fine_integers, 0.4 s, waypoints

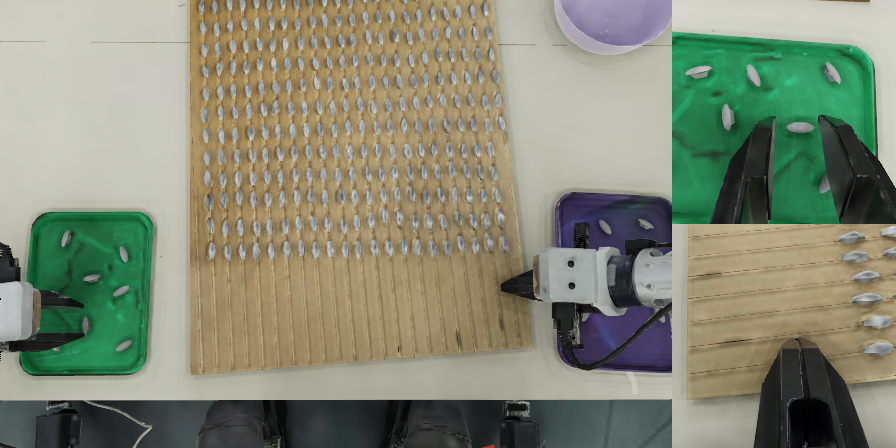R 242 -182 17, 2 72 -69, 100 -1 2, 0. L 197 269 30, 6 -71 -70, -100 -9 0, 24. Camera 146 12 721, 22 -1 -98, 2 -100 1
24186,-18157,1676,-17566,-17434,-7693,0,19748,26855,2955,18398,-16908,7711,2433

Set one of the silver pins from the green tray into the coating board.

23849,-18191,786,-17741,-17376,-7372,0,19684,26725,2886,18337,-16904,7693,2439
